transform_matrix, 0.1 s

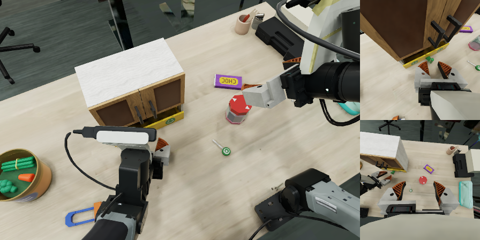R 239 -247 281, 70 6 -71, 9 -100 1, 108. L 316 26 50, 69 -42 -58, -53 -85 -1, 41. Camera 66 58 659, 41 -21 -89, -46 -89 0
right matrix: 0.711 0.092 0.697 0.239 0.072 -0.996 0.058 -0.247 0.700 0.009 -0.714 0.281; gripper: 0.108
left matrix: 0.491 -0.527 0.694 0.316 -0.314 -0.850 -0.424 0.026 0.813 -0.010 -0.582 0.050; gripper: 0.041

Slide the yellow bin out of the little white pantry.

right matrix: 0.711 0.092 0.697 0.239 0.072 -0.996 0.058 -0.248 0.699 0.009 -0.715 0.281
left matrix: 0.489 -0.529 0.694 0.319 -0.313 -0.849 -0.426 0.023 0.814 -0.009 -0.580 0.050; gripper: 0.040
